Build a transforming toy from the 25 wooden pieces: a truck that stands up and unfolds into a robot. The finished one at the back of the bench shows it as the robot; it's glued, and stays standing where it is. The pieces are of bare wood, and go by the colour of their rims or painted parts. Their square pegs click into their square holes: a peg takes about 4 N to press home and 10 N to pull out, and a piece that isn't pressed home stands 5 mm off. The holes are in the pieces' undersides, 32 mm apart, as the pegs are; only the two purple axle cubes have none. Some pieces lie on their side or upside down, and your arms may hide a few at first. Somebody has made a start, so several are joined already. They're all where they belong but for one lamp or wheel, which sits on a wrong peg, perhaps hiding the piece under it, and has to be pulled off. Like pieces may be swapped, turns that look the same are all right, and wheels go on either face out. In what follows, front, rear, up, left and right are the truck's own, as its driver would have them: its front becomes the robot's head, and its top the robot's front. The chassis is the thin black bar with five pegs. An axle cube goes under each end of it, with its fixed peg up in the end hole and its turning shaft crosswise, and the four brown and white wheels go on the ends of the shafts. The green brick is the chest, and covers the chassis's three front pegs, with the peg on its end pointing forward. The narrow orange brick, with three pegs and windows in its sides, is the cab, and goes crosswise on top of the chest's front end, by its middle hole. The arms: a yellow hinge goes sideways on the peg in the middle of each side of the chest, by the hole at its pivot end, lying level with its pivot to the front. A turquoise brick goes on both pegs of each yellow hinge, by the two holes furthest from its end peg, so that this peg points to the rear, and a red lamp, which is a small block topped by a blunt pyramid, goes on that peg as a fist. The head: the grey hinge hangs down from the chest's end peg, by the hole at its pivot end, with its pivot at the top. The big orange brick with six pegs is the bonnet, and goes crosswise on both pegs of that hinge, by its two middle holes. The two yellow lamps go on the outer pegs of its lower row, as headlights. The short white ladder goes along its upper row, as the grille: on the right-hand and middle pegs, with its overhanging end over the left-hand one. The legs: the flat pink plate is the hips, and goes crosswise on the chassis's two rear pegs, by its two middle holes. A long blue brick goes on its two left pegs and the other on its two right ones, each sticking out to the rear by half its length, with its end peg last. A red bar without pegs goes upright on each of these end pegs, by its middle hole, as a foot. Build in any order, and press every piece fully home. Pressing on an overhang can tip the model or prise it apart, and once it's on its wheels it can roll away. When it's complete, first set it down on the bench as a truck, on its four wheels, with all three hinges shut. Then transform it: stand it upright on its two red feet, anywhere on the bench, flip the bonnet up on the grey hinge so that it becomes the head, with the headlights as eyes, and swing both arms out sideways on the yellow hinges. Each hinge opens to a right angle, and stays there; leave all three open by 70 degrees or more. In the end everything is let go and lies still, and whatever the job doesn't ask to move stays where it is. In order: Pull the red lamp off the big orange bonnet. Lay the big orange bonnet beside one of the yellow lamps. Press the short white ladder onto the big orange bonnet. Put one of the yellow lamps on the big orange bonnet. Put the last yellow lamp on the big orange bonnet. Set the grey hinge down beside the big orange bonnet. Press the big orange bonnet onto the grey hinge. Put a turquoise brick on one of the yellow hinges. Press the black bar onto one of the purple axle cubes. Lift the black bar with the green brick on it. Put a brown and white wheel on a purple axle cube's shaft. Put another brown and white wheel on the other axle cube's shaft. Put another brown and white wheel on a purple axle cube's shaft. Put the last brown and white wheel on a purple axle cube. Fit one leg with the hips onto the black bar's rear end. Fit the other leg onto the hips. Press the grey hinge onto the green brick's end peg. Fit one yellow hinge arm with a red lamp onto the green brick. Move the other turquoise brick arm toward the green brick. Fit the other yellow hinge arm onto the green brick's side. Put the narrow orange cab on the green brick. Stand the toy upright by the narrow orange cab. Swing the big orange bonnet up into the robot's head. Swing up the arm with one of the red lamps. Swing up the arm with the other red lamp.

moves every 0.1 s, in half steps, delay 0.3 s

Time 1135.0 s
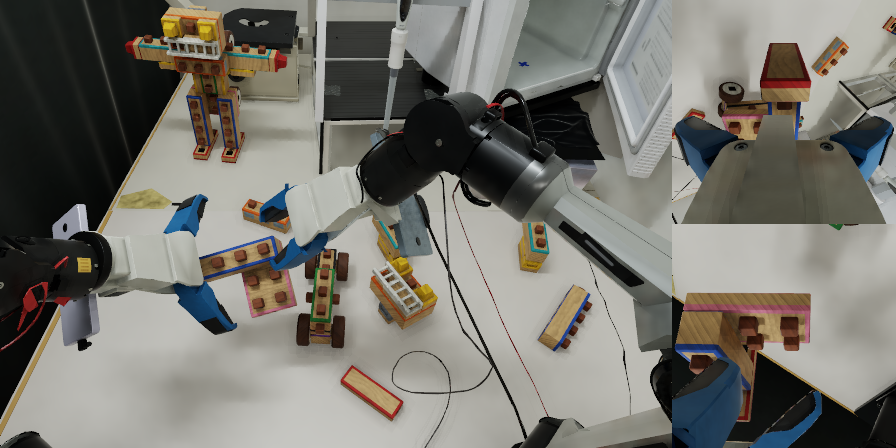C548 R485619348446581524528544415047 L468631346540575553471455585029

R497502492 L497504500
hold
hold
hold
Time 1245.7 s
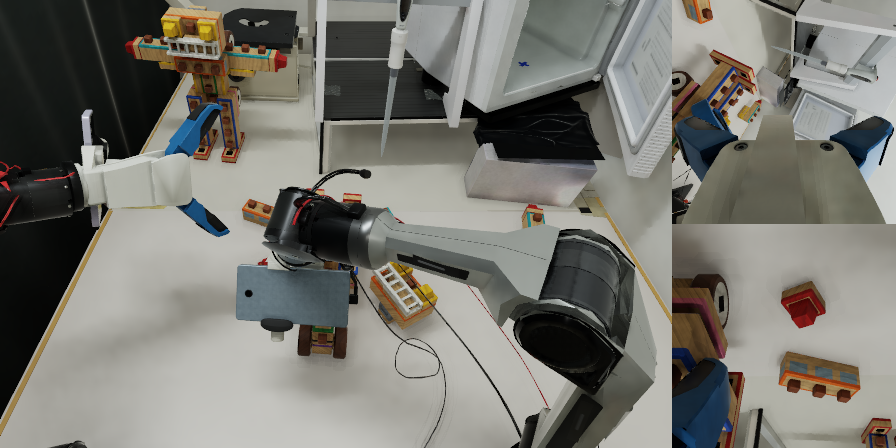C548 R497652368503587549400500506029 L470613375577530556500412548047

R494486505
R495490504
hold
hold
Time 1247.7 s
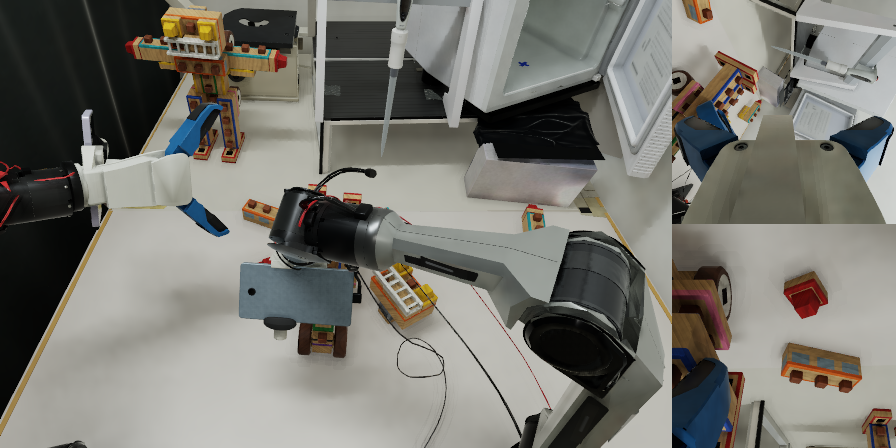C548 R497650369502586551400499506029 L470613375577530556500412548047

R497516500
R499512498
R498512497
R496512495
R495512497
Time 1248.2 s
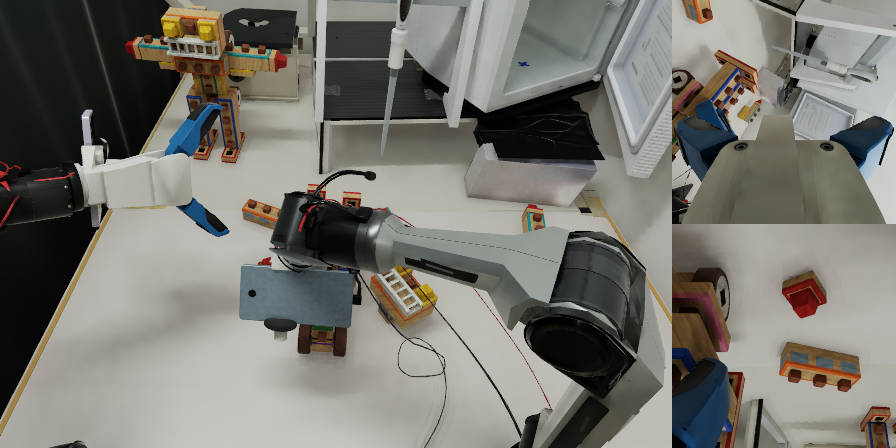C548 R497651369502585552400499506029 L470613375577530556500412548047

R493512498
R492512496
R490512497
R493512498
R496512498
R502510499
R502510499
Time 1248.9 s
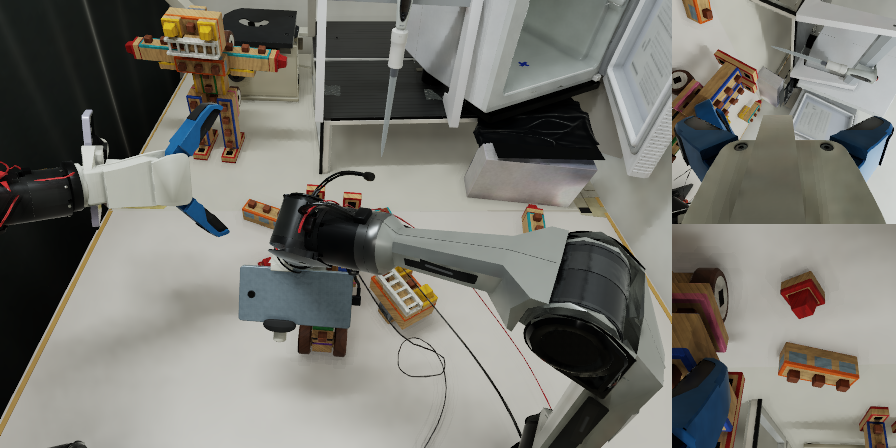C548 R497651369502585552400499505029 L470613375577530556500412548047

R504510499
R506508498
R506508498
R509506498
R510506497
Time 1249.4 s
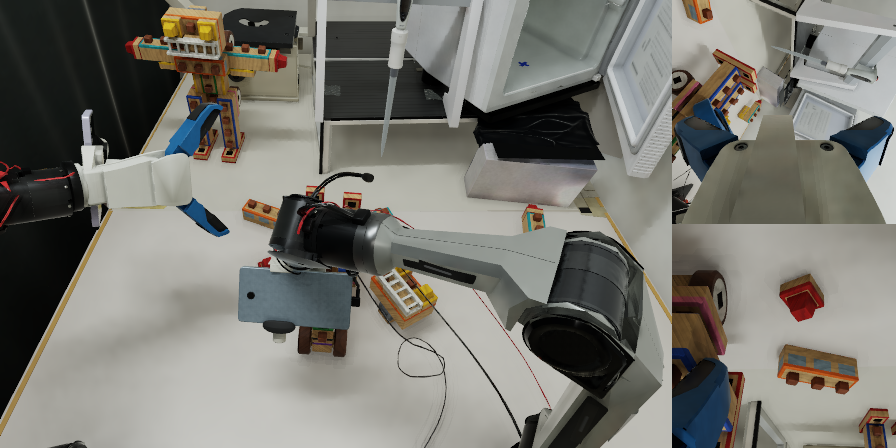C548 R497652369502586552400499505029 L470613375577530556500412548047

R510506497
R509506498
R507506499
R504506499
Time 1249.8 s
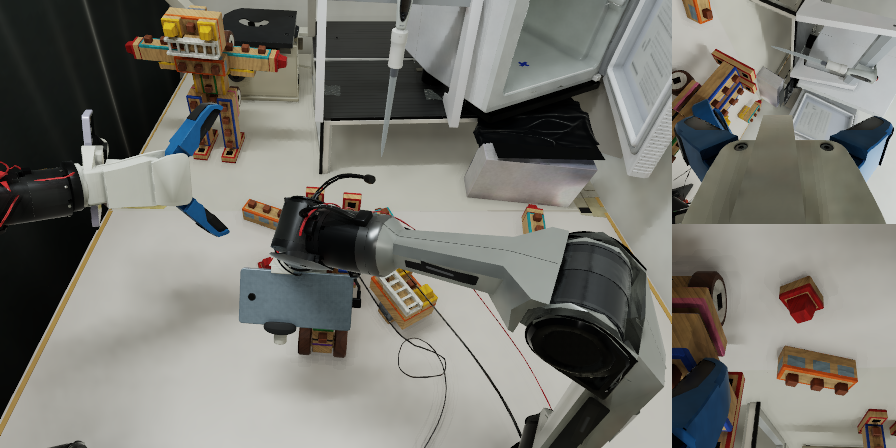C548 R497652369501586552400498505029 L470613375577530556500412548047

R504506499
R502506499
R500506500
R500506500
R500504500
R502504499
R500504500
R500504500
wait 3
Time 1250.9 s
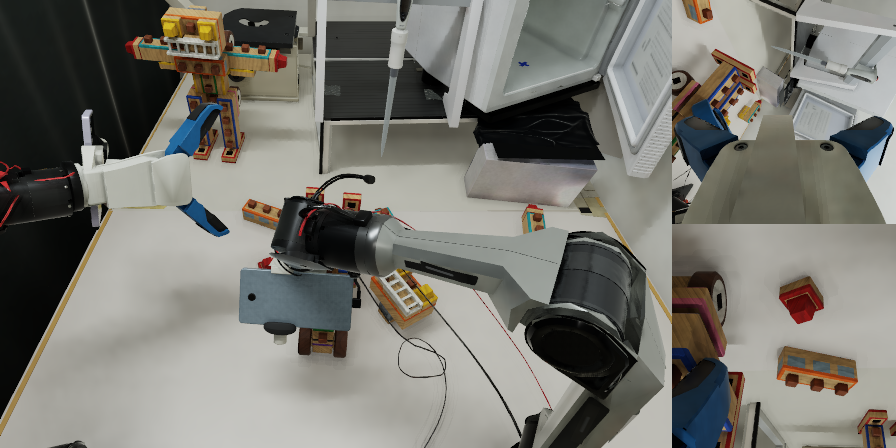C548 R497652369501586552400498505029 L470613375577530556500412548047

hold
R509526485493504498490
R519552472487508493490
R528574461483510491490
R528574461483510491490
R537592450476512486490
R549614436470514481490
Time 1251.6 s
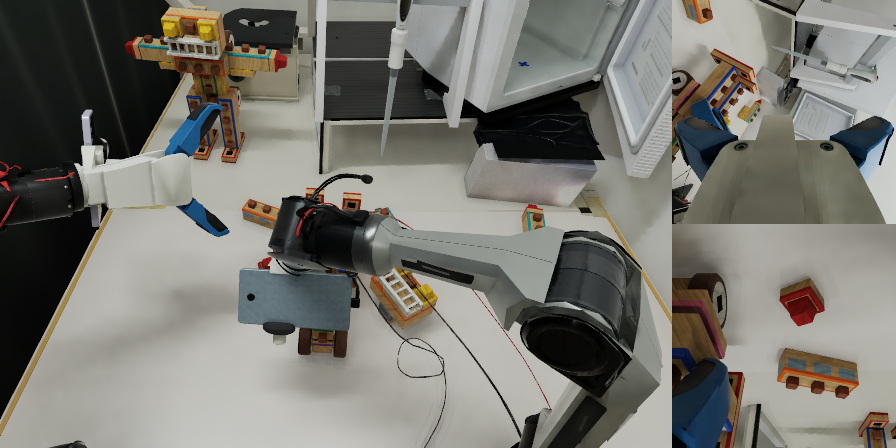C548 R497653369502586551400499505029 L470613375577530556500412548047

R551614435470514481490
R551614429468514479490
R552614426467514480490
R551610429468514482490
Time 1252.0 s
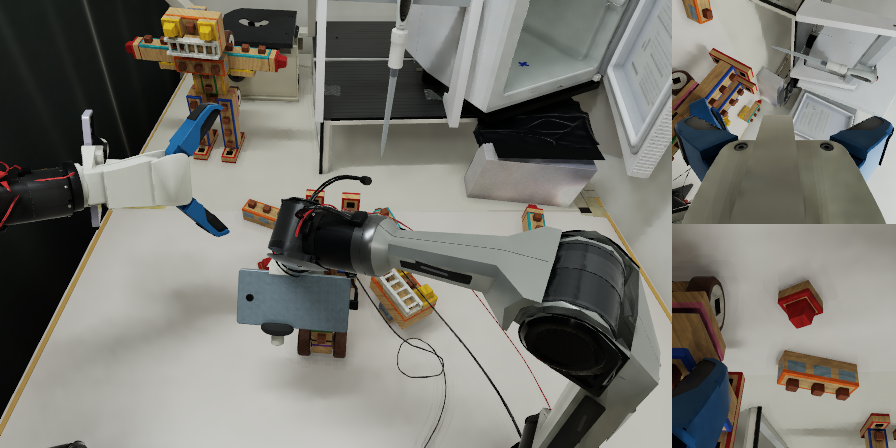C548 R496653368502586551400498506029 L470613375577530556500412548047

R551610429468514482490
R540586443476512486490
R531564458481508489490
R521546471487506493490
R514534482492502493490
R505512493498500497490
R498486507504498502490
R498490504
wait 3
R512526486495502497490
R523552471488506491490
R533574461481508489490
R534572463480508488490
R543590451476512483490
R551612435470514481490
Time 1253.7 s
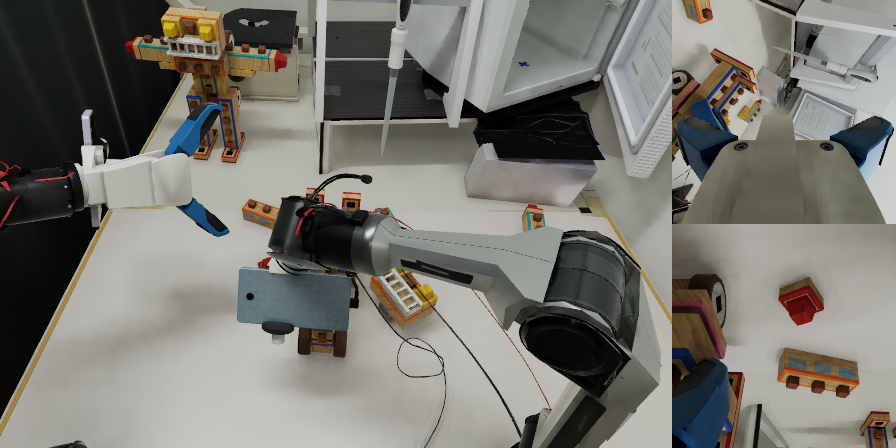C548 R497653369502586551400498506029 L470613375577530556500412548047

R554614432468514479490
R552614431468514479490
R556616428467516478490
R554612430468516479490
R554610430470516481490
R554610430470516481490
R542588444475512484490
R533566458481508489490
R523546471488506491490
R514534482492504493490
R505510493498500497490
R498486507504498499490
R499490506
R501498502
hold
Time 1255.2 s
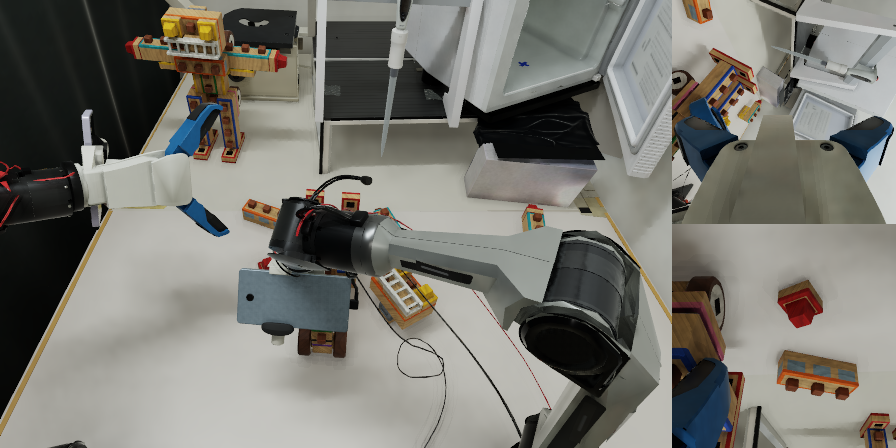C548 R496653368501586551400498506029 L470613375577530556500412548047

hold
R512526486493502495490
R522552473487506493490
R530574461481508489490
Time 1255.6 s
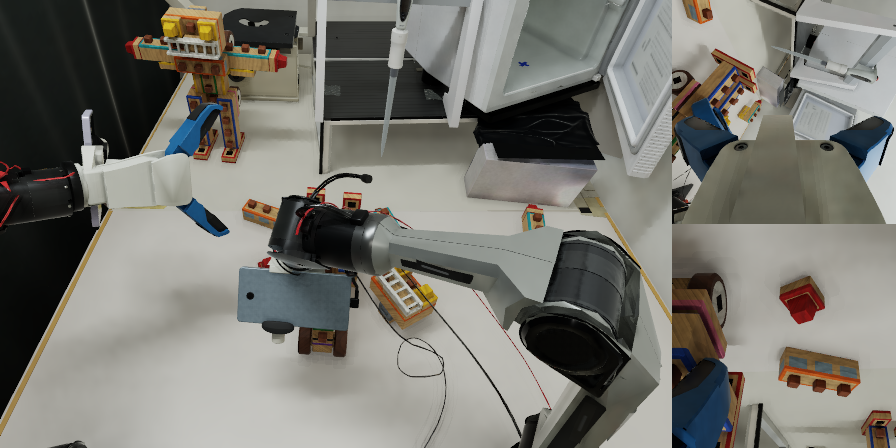C548 R497652369502586551400499506029 L470613375577530556500412548047

R530574461481508489490
R540592448475510484490
R548612434470514481490
R549614433468514479490
R550614430468514479490
R553614428467516480490
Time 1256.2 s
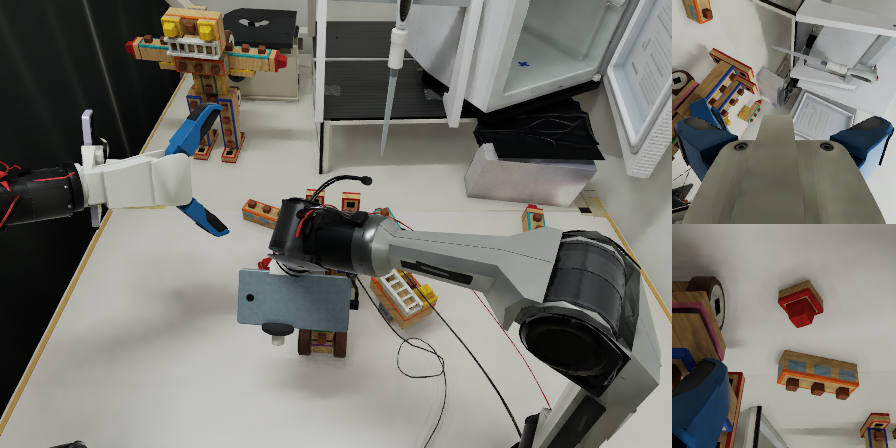C548 R497653369502586551400498506029 L470613375577530556500412548047

R551610429468516482490
R551608429468514482490
R541586442475512484490
R531564458481508489490
R521548471487506493490
R512534483491504495490
R505512493498500497490
R497486505503496500490
R497490502
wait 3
R502506496
R502512493497502500490
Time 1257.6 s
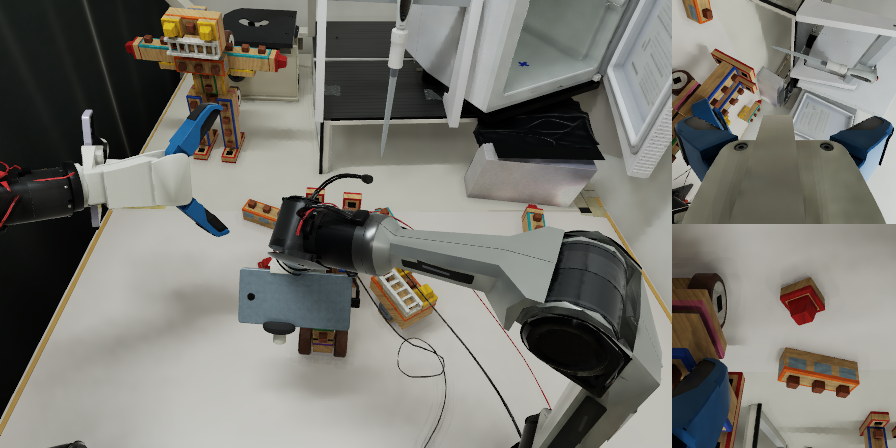C548 R497652369502586551400499505029 L470613375577530556500412548047

R504516492
R507522489496504498490
R507522489
R509526488493504498490
R510532487493502498490
R510532487495502497490
R509530485493502498490
R509530485492502496490
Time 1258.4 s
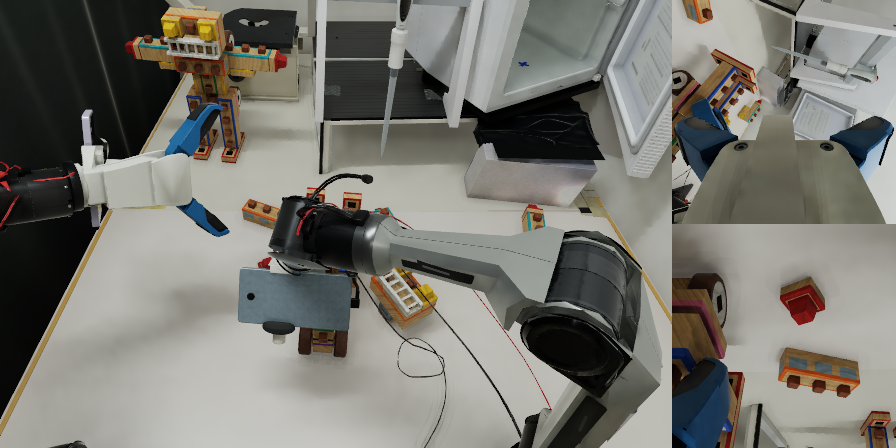C548 R497653369502586551400499506029 L470613375577530556500412548047

R510530487493502495490
R509530485495502497490
R509530485495504497490
R510528487495502497490
R511524489493502495490
R513524490493502495490
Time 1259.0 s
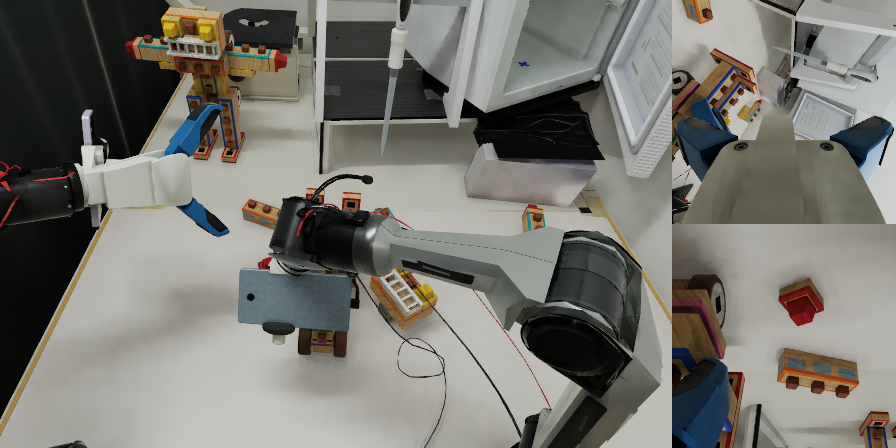C548 R497653369501586551400498506029 L470613375577530556500412548047

R511520491495502497490
R510522490495502497490
R509522488495502497490
R509520488495502497490
R509522488495502497490
R509522488493502495490
R509520488493502495490
R510520490496502495490
R507520489495502497490
R507522489495502497490
R510522490496502495490
R511524489494502492490
R513526487494502489490
R516528488494504487490
R514528486493504485490
R516528488492504486490
R516526488493504488490
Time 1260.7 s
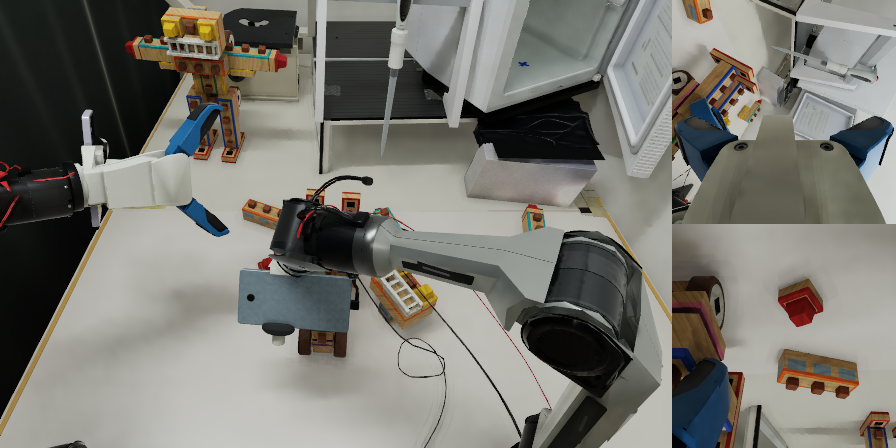C548 R497653369501586551400498506029 L470613375577530556500412548047

R513522487493504491490
R513522487494504492490
R513522487494504492490
R514522486494504492490
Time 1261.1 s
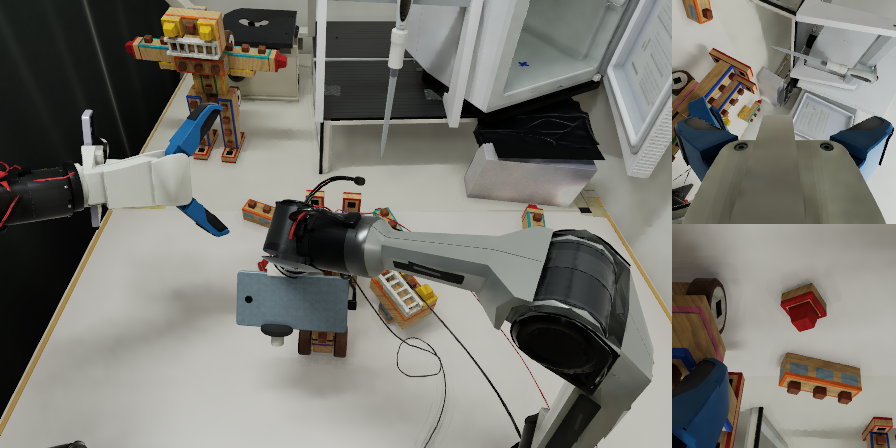C548 R497654369504586551400501506029 L470613375577530556500412548047

R513522487494502492490
R513522487494502492490
R513522487494502492490
R514520489495504494490
R513522487495504494490
R513522487494504492490
R514522489494502492490
R514520489495502494490
R513522487493502495490
R513522487493504495490
R509512493498502497490
R505502496500500500490
R501494502501498504490
R498486504503498508490
R497488502505498506490
R497490502504498505490
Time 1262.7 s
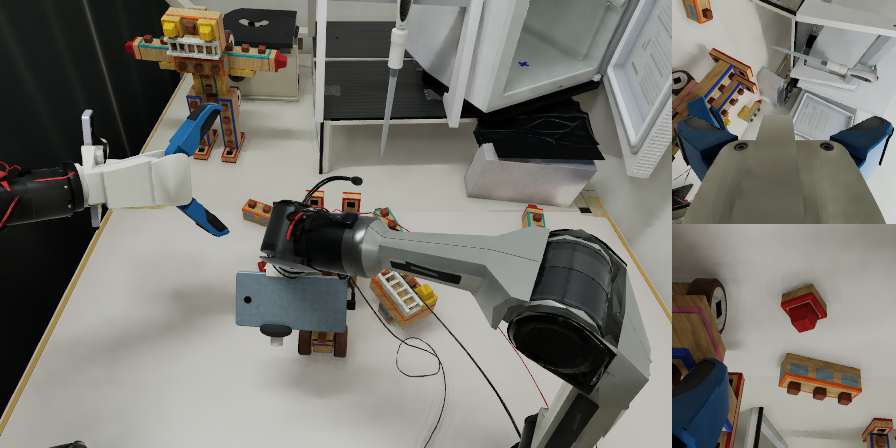C548 R497654369505586551400502506029 L470613375577530556500412548047

R497490502
R498490504
R500490503
R498490504
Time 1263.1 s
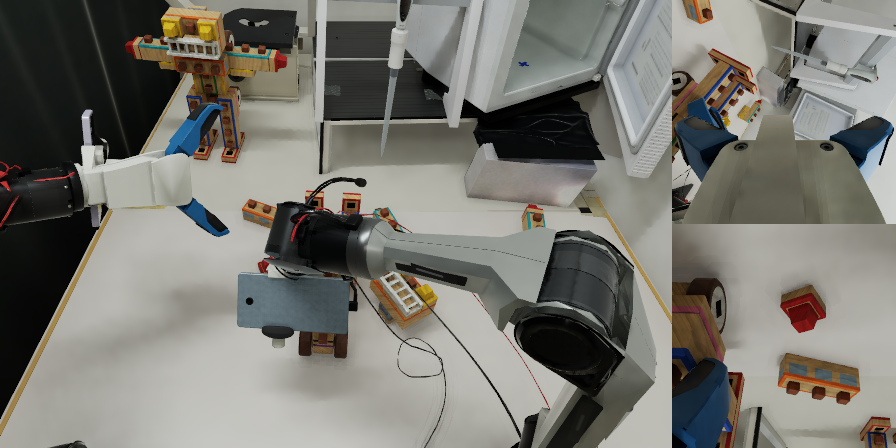C548 R497654368503586552400501505029 L470613375577530556500412548047

R498492504
R498492504
R500492503
R500492503
R498494504
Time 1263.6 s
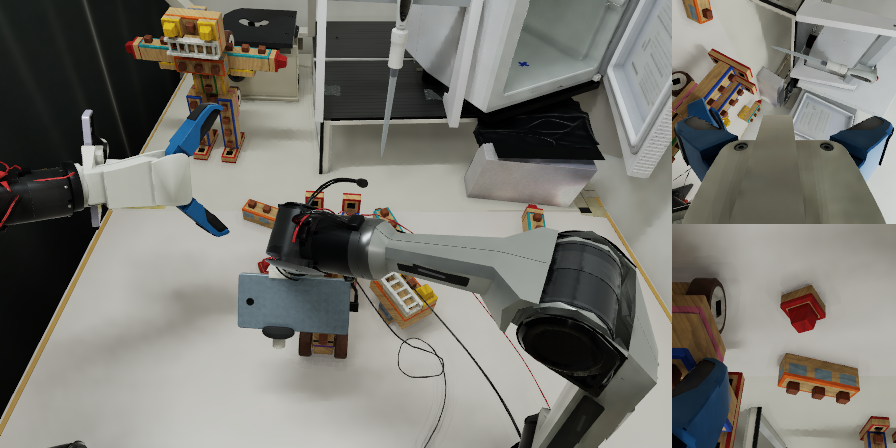C548 R497654368503586552400500505029 L470613375577530556500412548047

R498494504
R498494504
R498494504
R498494504
R498494504
R498494504
R497496502
R497496502
R498496501
R498496501
R498496501
R498496501
R500496503
R500496503501500502519 L495524481491498507500
R498496501500500500519 L490550465483498514500
R498498501500500500516 L490546467484498512500
R500480500 L483552465484494515500
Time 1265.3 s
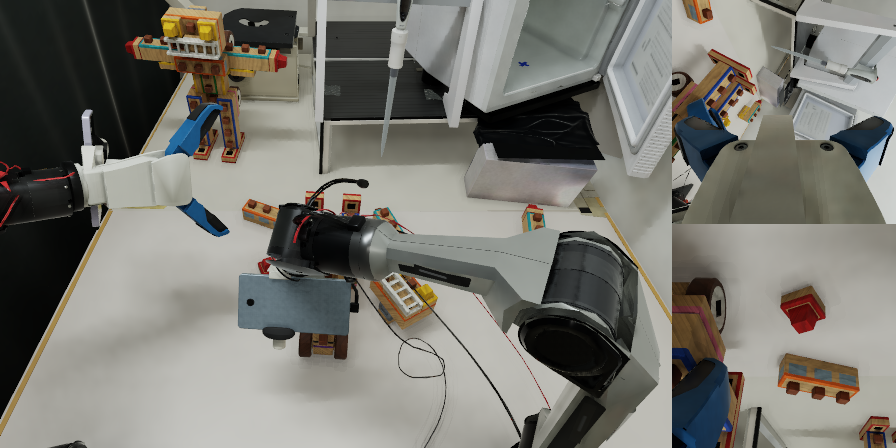C548 R497654368503586552400500505030 L470614375577530556500412548047

R498464501 L479558460484492518500
R497452500 L475566456480492520500
R512440503497494500500 L468572456480490523500
R525434506496488495500 L463572456480488523500
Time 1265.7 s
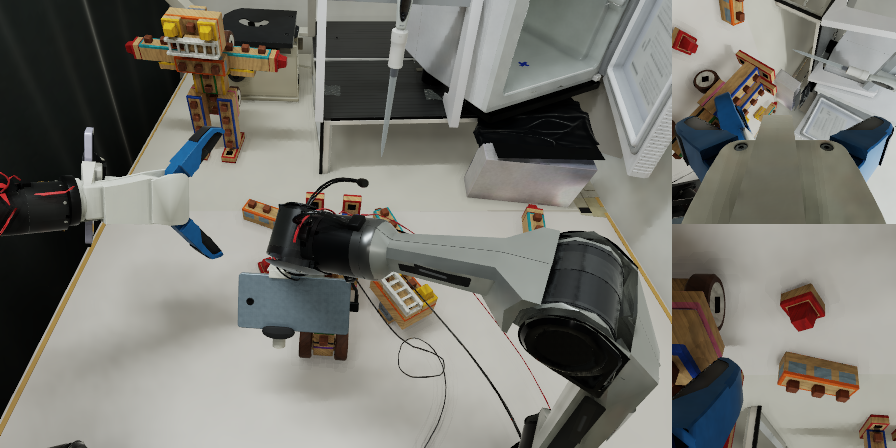C548 R497653368503585552400500505047 L469621369575541553505418556047

R532436508496486495500 L462566461483486521500
R547444509494478492500 L460562462483486521500
R560450509493472491500 L459562464486486521500
R548464506494476492500 L467544475491488517500
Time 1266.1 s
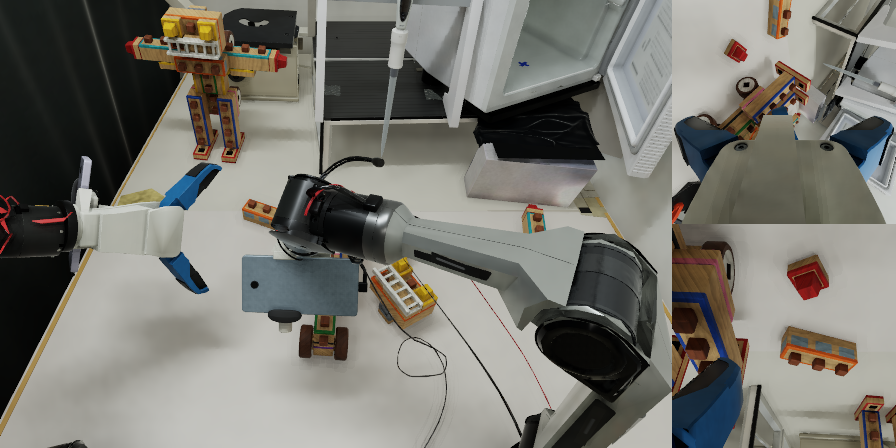C548 R499643370502585552400501501047 L465632361567555550512426566047

R555484495488476491500 L479526489496492511500
R565502482483474488500 L487510500499496506500
R555508482484476490500 L492504503
R558520470481476492500 L494502502
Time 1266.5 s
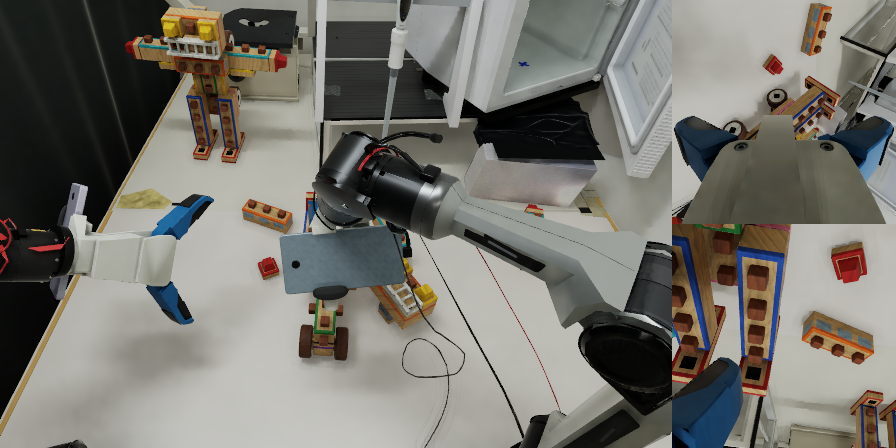C548 R508636372500586550401506489047 L460641355559565548515433573047

R559528461478474495500 L494502502
R552528462479476496500 L494502502
R544528455480474498500 L495500504
R537528453481476502500 L497500502
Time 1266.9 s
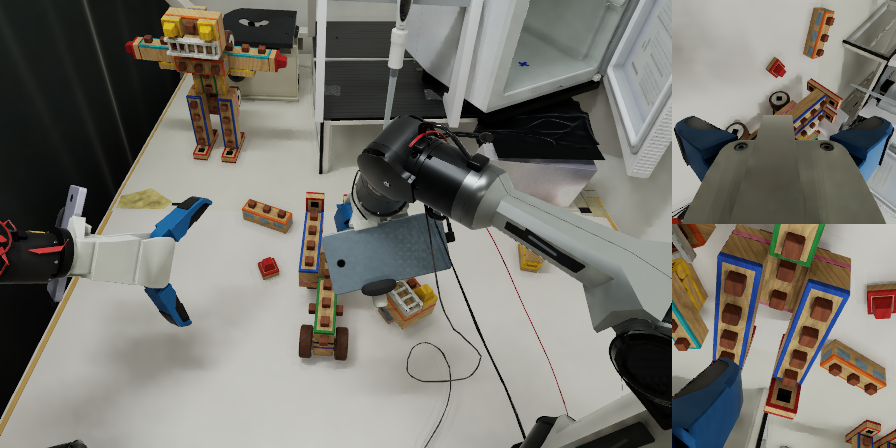C548 R518637370499590543403510476047 L460641355558566548515433573047

R530526454482478504500
R520520461485482504500
R511514466489484506500
R507512469491486507500
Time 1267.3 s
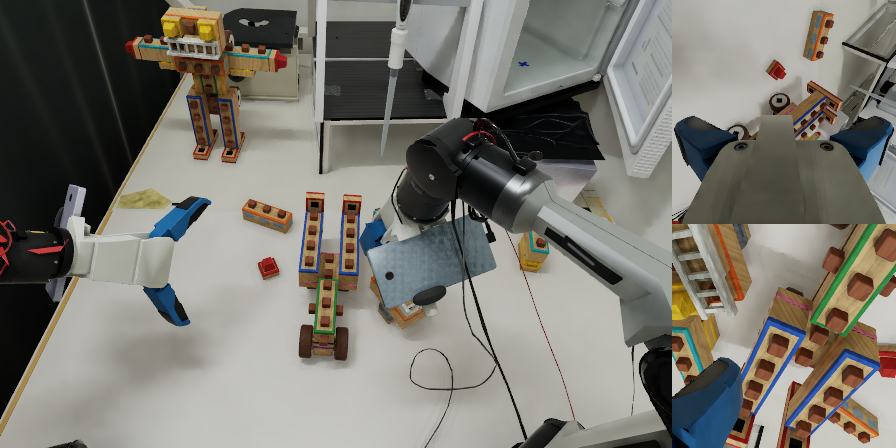C548 R527640365497594534407510465047 L459641355558566548515433573047

R502510470491486507500
R501508472493488508500
R500508474493490508500
R500506477493490508500
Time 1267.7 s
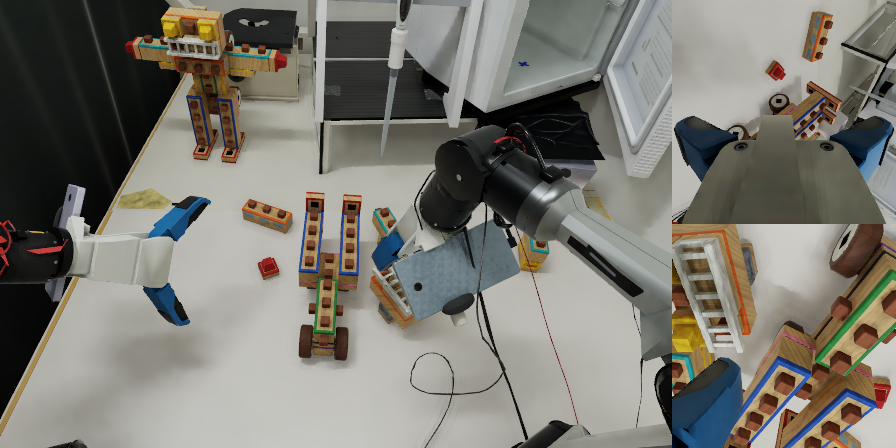C548 R531643360493596527411506455047 L459641355557566549515433573047

R498506478493490508500
R498506478495490507500
R496504482495494507500
R493502488497496505500
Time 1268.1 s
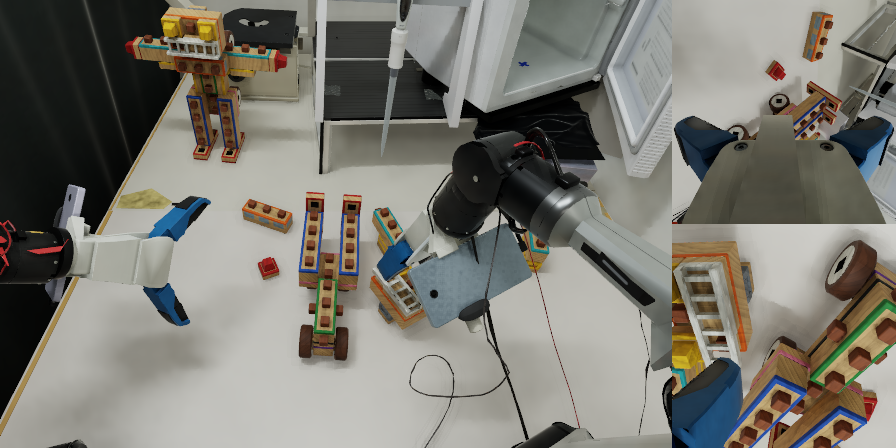C548 R533645357489596524413503451047 L459641355557566549515433573047

R491500492
R491500492
R491500492
R491500492
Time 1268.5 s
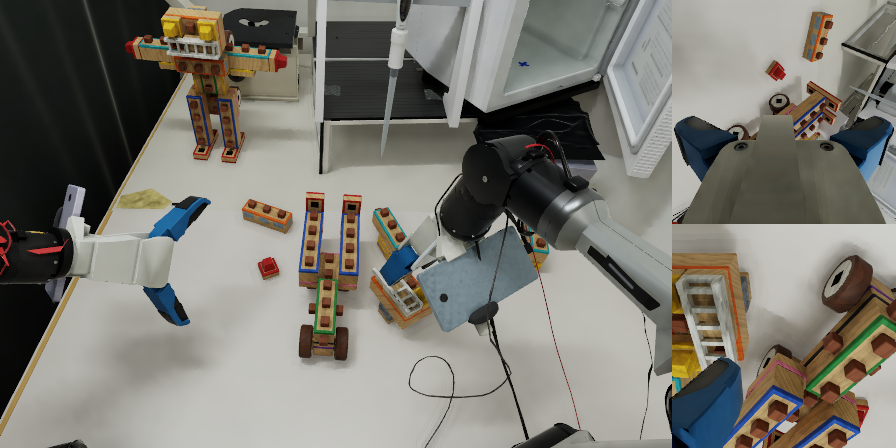C548 R533645355488597522415501448047 L459641355557566549515433573047

R493498495
R495498497
hold
hold
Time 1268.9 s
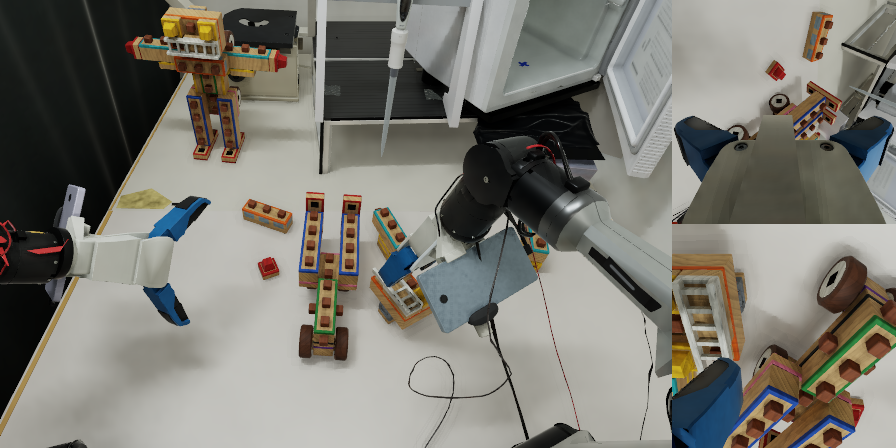C548 R533645355486597522415500448047 L459641355557566549515433573047

hold
R500518503500500500493
R498534504500500500493
R498536507
R496532514
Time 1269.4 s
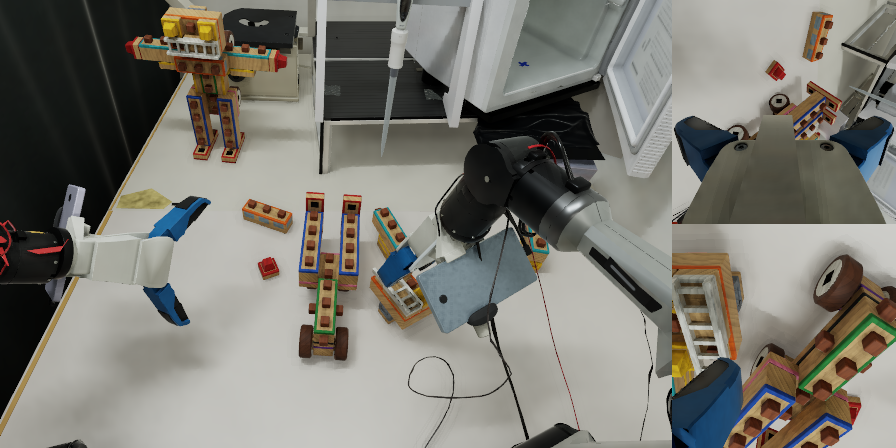C548 R532645354486597521415499448046 L459641355557566549515433573047

R495528517
R496528514
R496526514
R496526514
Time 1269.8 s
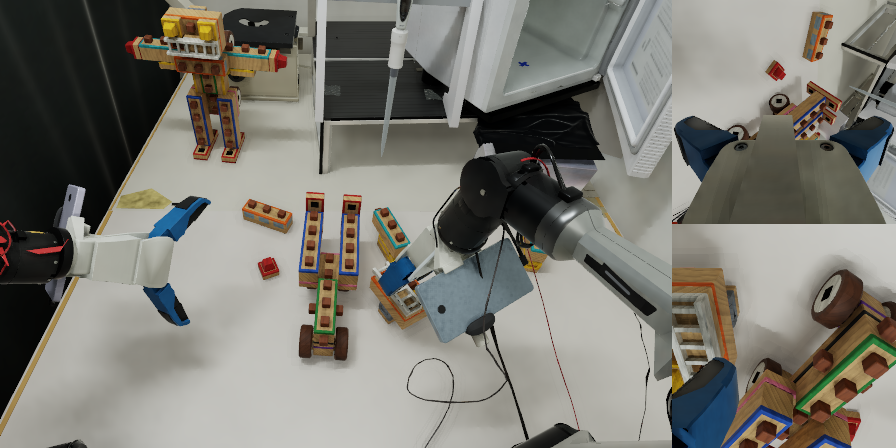C548 R533650353486597521415499447041 L459641355557566549515433573047

R496526514
R496524514
R497522512
R496516511
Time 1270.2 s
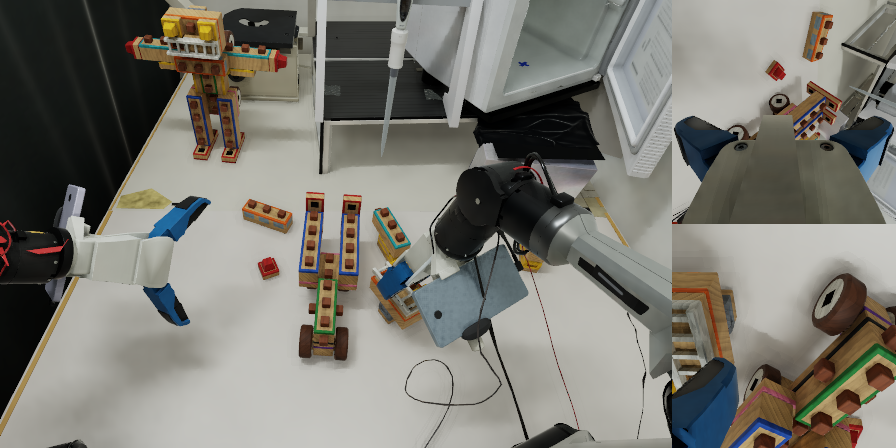C548 R532653354486597521415499447041 L459641355557566549515433573047

R497512510
R497508510
R497508510
R497508510
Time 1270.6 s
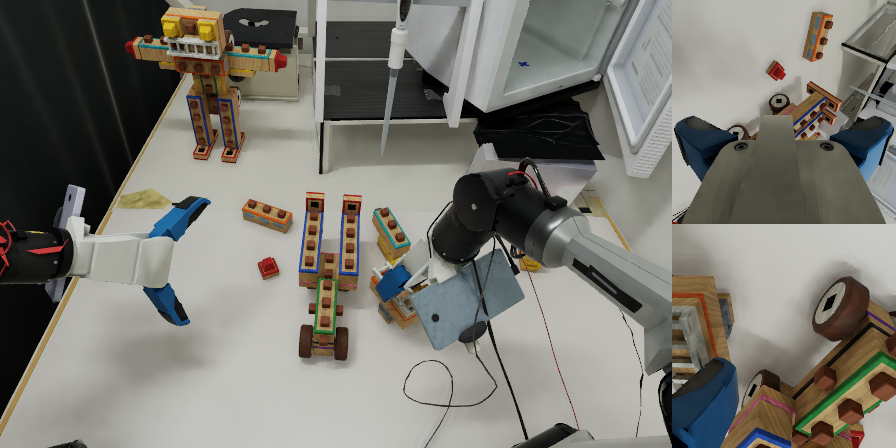C548 R532656354486597521415499447041 L459641355557566549515433573047

R497508510
R498506507
R498504504
hold
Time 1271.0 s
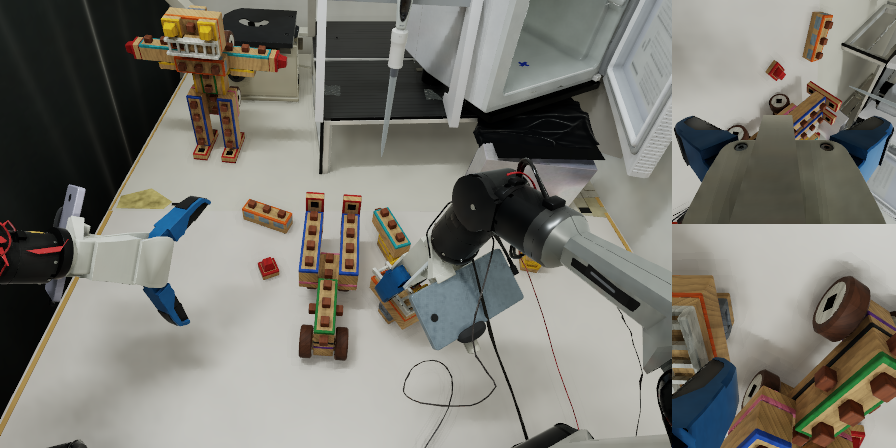C548 R532656355486597521415499447041 L459641355557566549515433573047

hold
hold
hold
R500500500500500500460 L500486510500492487540
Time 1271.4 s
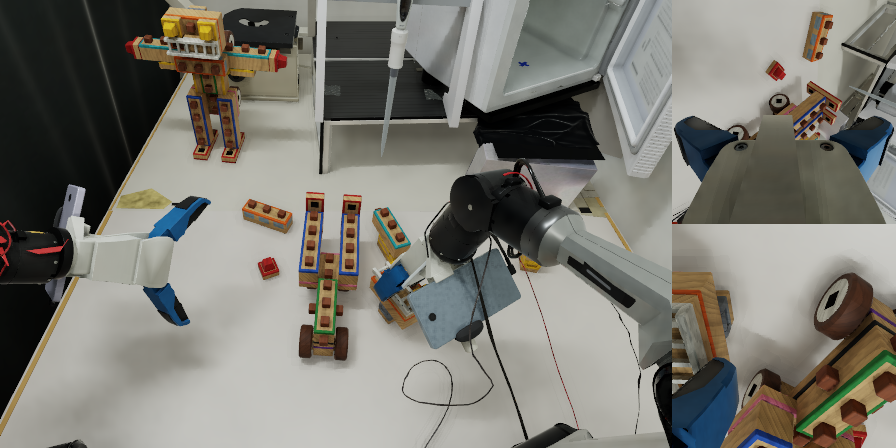C548 R532657355486597521415499448041 L459641355557566549515433573047

R500500500500500500460 L502470522500486474540
R500500500500500500472 L500454533500480464529
R500500500500500500472 L500446538502480460510
R500476500502500499472 L495444539503480459500
R501454502 L491444537505480458500
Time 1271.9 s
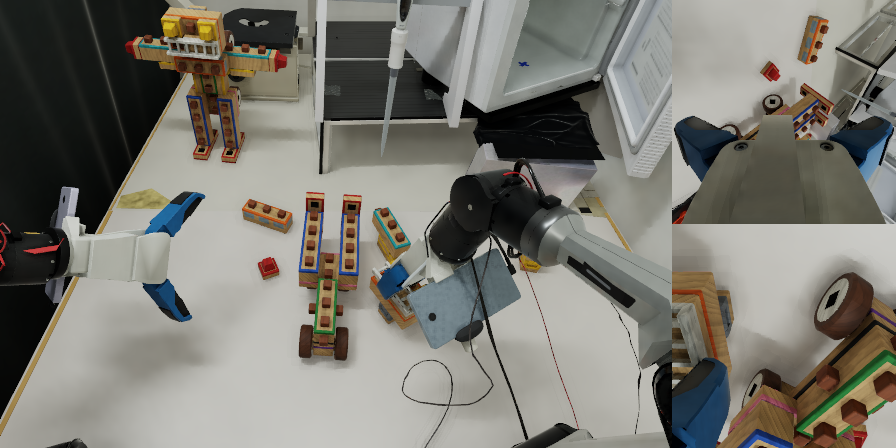C548 R532657356486597521415499448029 L458639357558562552506432573084

R501430517505510503490 L487446538505482461500
R500412536511516507490 L483448536507482464500
R501416540515518509490 L484456531505486471500
R503414546516522510490 L492464532506490475500
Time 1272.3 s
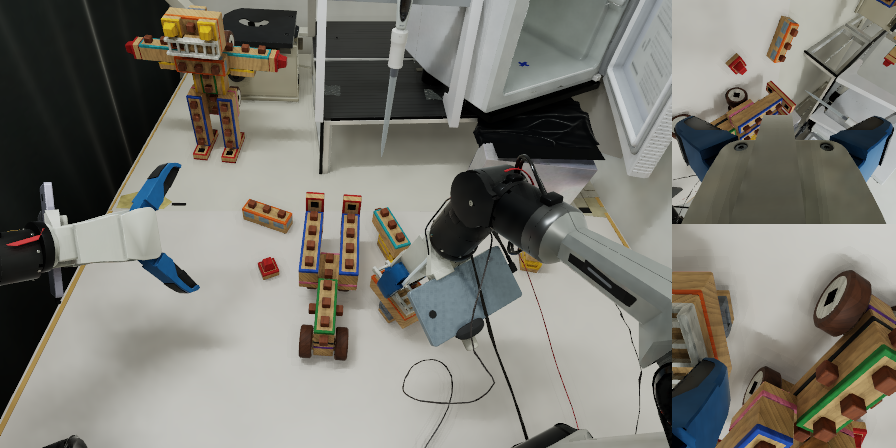C548 R532656355486597521415499448029 L456632364561550562484431571090

R508412549517526512490 L498472537505492478500
R511416547517526512490 L500478536505492481500
R513412549518526514490 L500488526503494488500
R516408549520528515490 L503494513502498493500
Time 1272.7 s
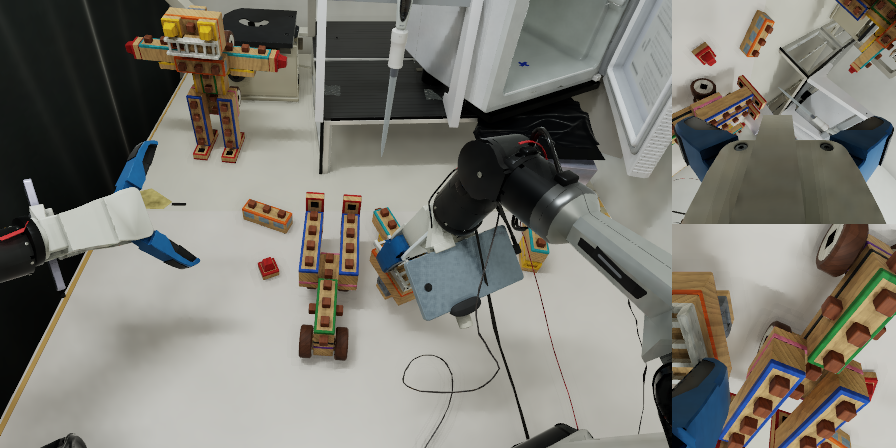C548 R531644361484595526410496457029 L452624371561537570465433566090

R515414544518524514490 L505498506
R515408544520526515490 L505498503
R516402543519528518490 L505500503
R515410539518524516490 L504500502
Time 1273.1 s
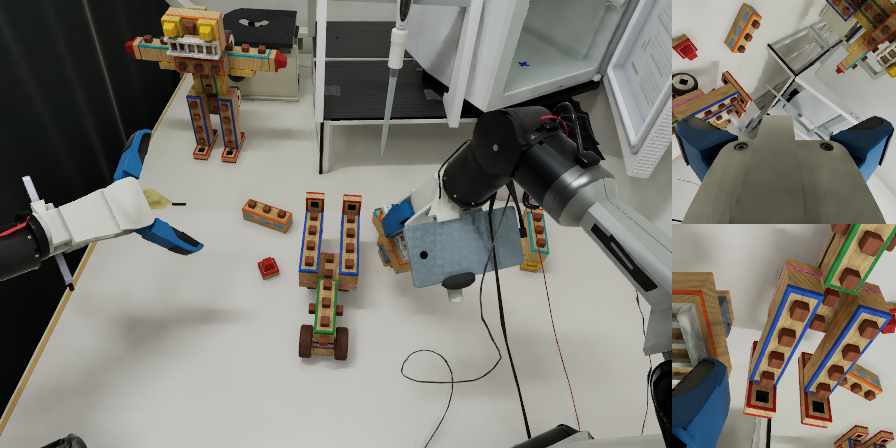C548 R532634369482592535405492471029 L451622374560532573459434563090

R512408539519526518490 L504498502
R508404542519528521490
R506418533516524518490
R498420537515526522490
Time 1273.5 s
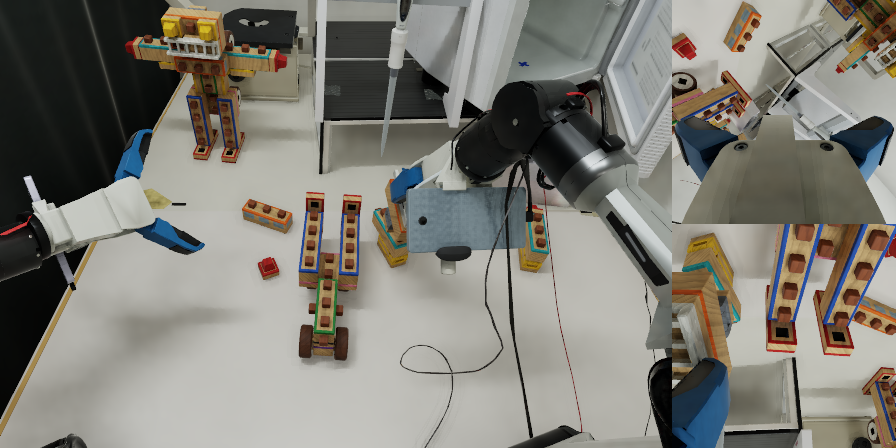C548 R534623375480588544402486484029 L451622375560532573458434563090

R491422543513528526490
R476426550512532531490
R462430552510534535490
R442442553506532536490
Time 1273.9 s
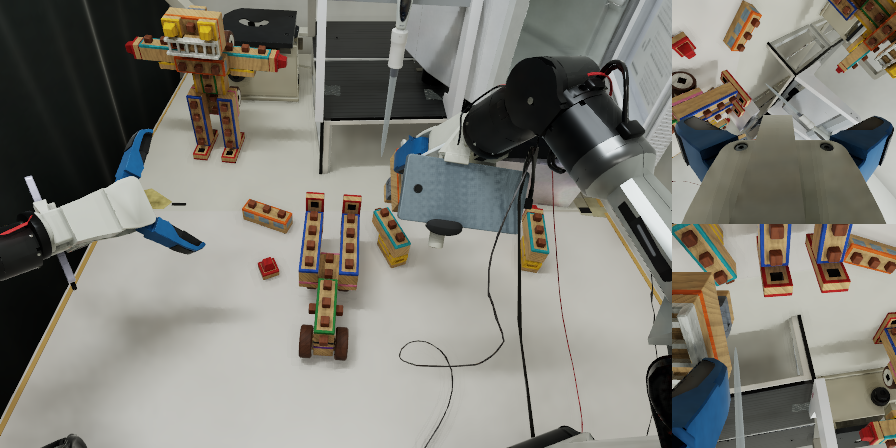C548 R534614380478583551403477497029 L452622375561532573458435563090

R428452551504530538490
R448460538505520526490
R446470532503518523490
R437476529501516524490
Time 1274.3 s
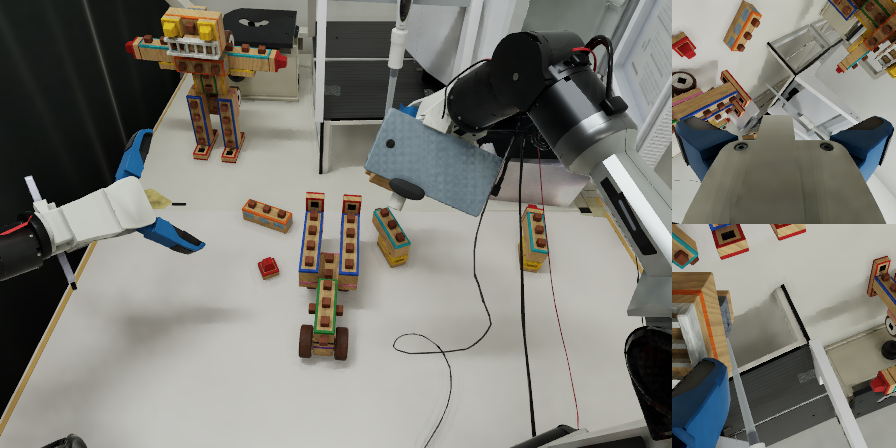C548 R528609386475580554408462513029 L452622375561532573458435563090

R435476531501518524490
R424480527500516526490
R420480522500516526490
R419480520500516526490
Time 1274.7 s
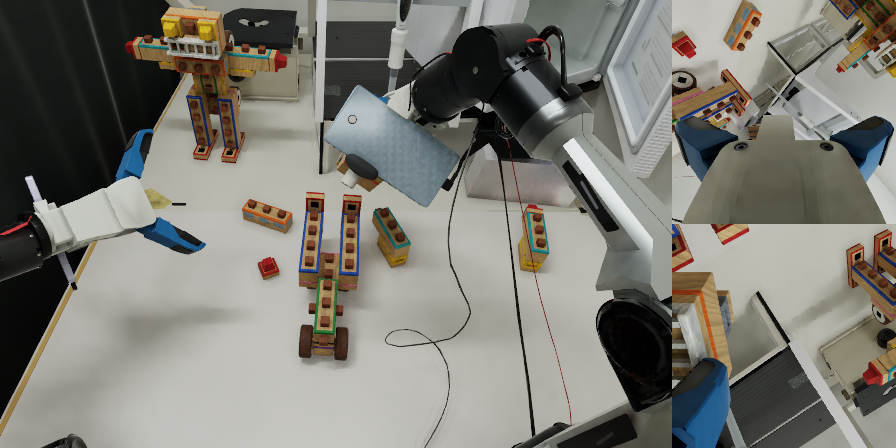C548 R517610391470579553418450527029 L452622375561531573458435563090

R417482517498516527490
R414482514498516527490
R416482513498514527490
R415482508498514527490
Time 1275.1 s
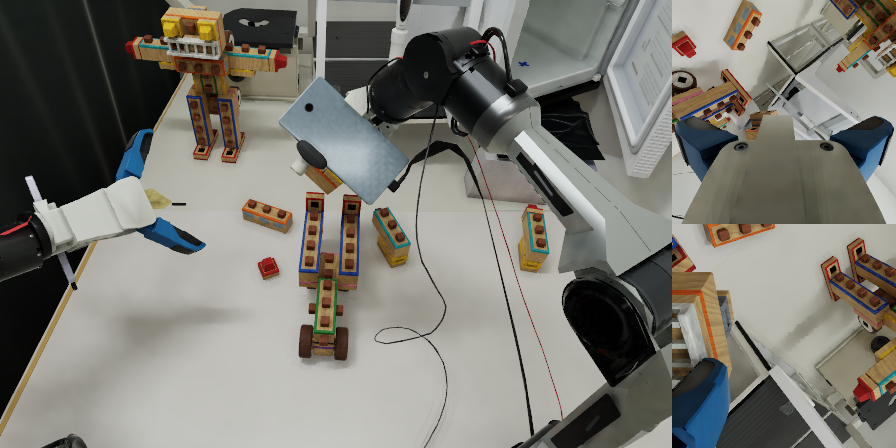C548 R504614392466579551427444538029 L452622375561531573458435563090

R412482505498514527490
R413482502497514525490
R413482500497514525490
R422480498499512524490
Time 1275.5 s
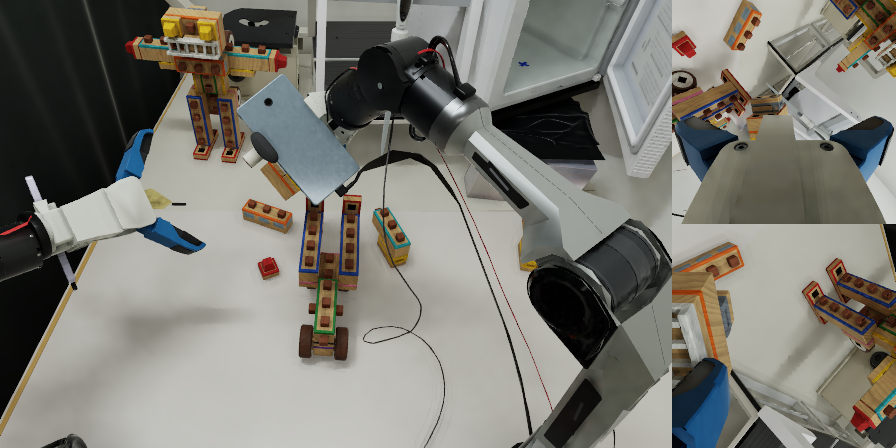C548 R490618392461579548437439549029 L452622375561531573458435563090

R433476499500510520490
R443472502502508519490
R454468503504506518490
R461464505505506516490
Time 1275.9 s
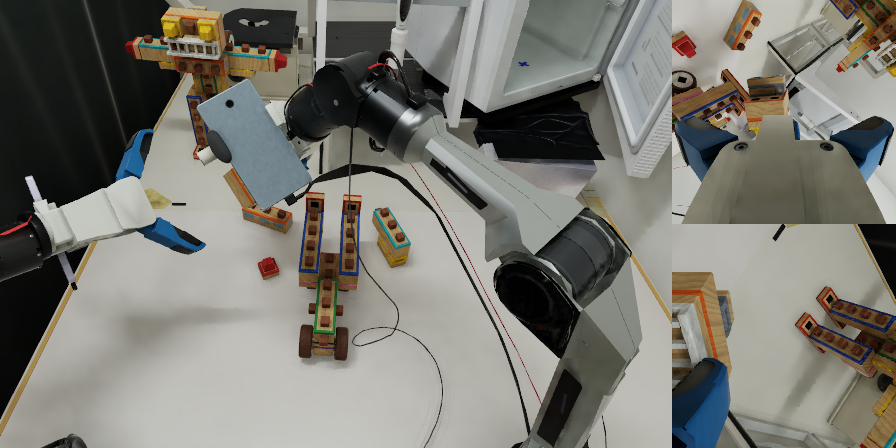C548 R477623390457578545448438558029 L452622375561531573458435563090

R467462506507504512490
R471462505507504512490
R474460505509502511490
R476460509509502511490
